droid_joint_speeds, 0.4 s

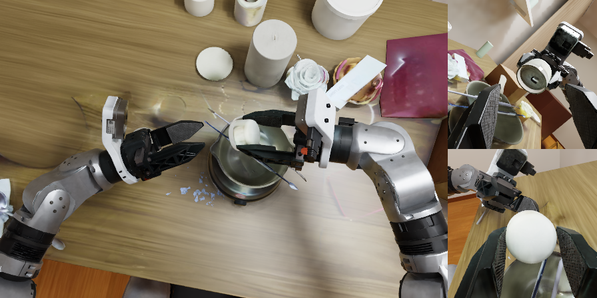R joints -60 -46 37 13 58 24 60, 307 1 204, -1 97 -23, 98 -4 -19, 40. L joints -16 44 -8 -5 -87 29 -41, 293 71 197, 47 -85 23, -67 -17 72, 55. Camera 155 35 705, 24 -1 -97, 19 -98 6

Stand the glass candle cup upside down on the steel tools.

[-0.21, -0.19, 0.14, -0.18, -0.17, 0.27, -0.02, 1.00, -0.09, 0.21, 0.01, -0.14, 0.11, 0.10, 0.16, 0.32]
